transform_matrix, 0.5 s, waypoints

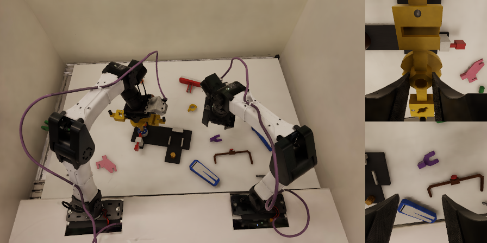R 281 -166 147, 32 -6 -94, -21 -98 -1, 63. L 320 140 156, -8 -25 -96, -98 20 3, 30. Camera -169 -24 945, 51 -1 -86, -4 -100 -1
right matrix: 0.923 -0.205 0.325 0.281 -0.195 -0.979 -0.063 -0.166 0.331 -0.005 -0.944 0.147; gripper: 0.063
left matrix: -0.188 -0.979 -0.079 0.320 -0.946 0.202 -0.254 0.140 0.265 0.027 -0.964 0.156; gripper: 0.030

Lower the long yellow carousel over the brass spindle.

right matrix: 0.923 -0.205 0.325 0.281 -0.195 -0.979 -0.062 -0.166 0.331 -0.006 -0.944 0.147
left matrix: -0.201 -0.977 -0.065 0.324 -0.943 0.211 -0.257 0.139 0.265 0.010 -0.964 0.144; gripper: 0.015
